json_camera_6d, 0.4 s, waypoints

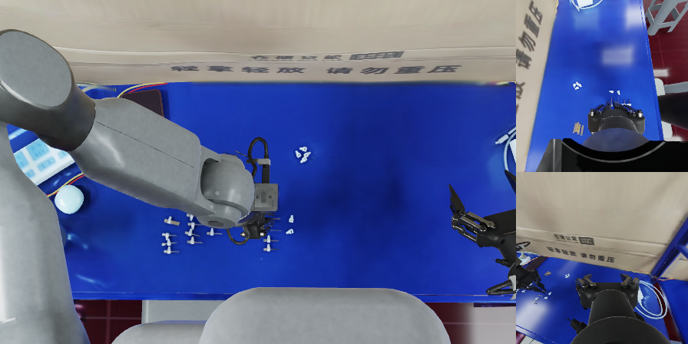R 339 13 1119, -19 -68 71, 97 -25 3, 89. L 25 82 1297, 31 17 94, -1 98 -18, 11. Camera 1301, 0 -18 -98
{"right": {"position": [0.339, 0.013, 1.119], "rotation": [-0.156, -0.690, -0.707, 0.969, -0.247, 0.028], "gripper": 0.089}, "left": {"position": [0.025, 0.082, 1.297], "rotation": [0.952, -0.048, -0.302, -0.008, 0.983, -0.181], "gripper": 0.011}}

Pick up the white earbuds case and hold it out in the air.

{"right": {"position": [0.339, 0.013, 1.119], "rotation": [-0.156, -0.690, -0.707, 0.969, -0.247, 0.028], "gripper": 0.089}, "left": {"position": [0.020, 0.077, 1.276], "rotation": [0.955, -0.065, -0.289, 0.012, 0.983, -0.182], "gripper": 0.016}}
